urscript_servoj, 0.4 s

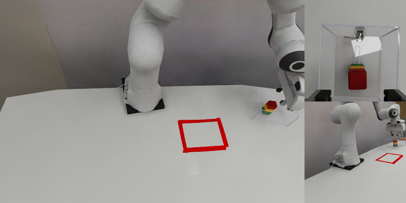R joints 77 24 -4 -122 3 146 47, 553 -163 126, 0 0 -100, -36 -93 0, 57. Camera -115 -508 728, 17 56 -81, 97 -22 6
servoj([1.3523, 0.4161, -0.0681, -2.1262, 0.0560, 2.5437, 0.8278])
rq_move(69)

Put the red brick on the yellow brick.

servoj([1.3589, 0.3649, -0.0757, -2.1270, 0.0428, 2.4828, 0.8382])
rq_move(75)
